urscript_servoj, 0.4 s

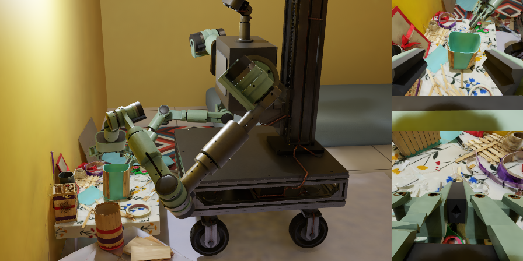R joints 85 -95 -70 -100 55 63 -64, 504 -221 33, 55 61 -57, 74 -67 0, 0. L joints 44 64 -50 -105 -72 62 17, 549 101 227, 9 -75 -65, -99 -12 -1, 68. Torso joints 46. Base. Head 0 58. Camera 437 1645 876, -12 -93 -34, -99 13 0
servoj([1.4762, -1.6625, -1.2218, -1.7380, 0.9632, 1.1064, -1.1135]) # right
rq_move(255) # right
servoj([0.7670, 1.1092, -0.8706, -1.8342, -1.2606, 1.0897, 0.3019]) # left
rq_move(25) # left
set_torso([0.046])
set_base([0.000, 0.000, 0.0000])
set_head([0.0001, 1.0106])

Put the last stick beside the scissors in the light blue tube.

servoj([1.4893, -1.6508, -1.2374, -1.7209, 0.9622, 1.0898, -1.1052]) # right
rq_move(18) # left
set_head([0.0001, 1.0078])
